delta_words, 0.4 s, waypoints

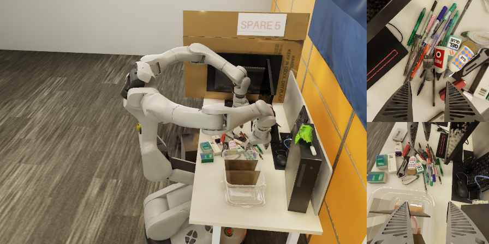R 376 1060 1306, 6 90 43, 99 -9 5, 94. L 329 1170 1634, 0 100 2, -77 1 -64, 83. Base. Camera 1245, 0 56 83, 100 0 0

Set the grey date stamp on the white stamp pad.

R right 0 tipaway 0 open 1 L left 5 down 15 near 4 tipnear 1 ccw 3 tipleft 1 open 1 B500500500
